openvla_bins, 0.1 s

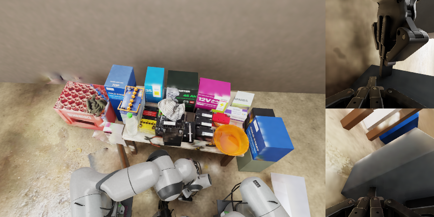R -10 607 1309, -21 -67 72, 45 -72 -54, 0. L 25 591 1321, -78 42 46, -62 -41 -67, 0. Camera 1490, -1 -55 -83

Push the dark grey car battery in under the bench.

128 128 129 129 128 124 0 127 127 128 128 129 129 0
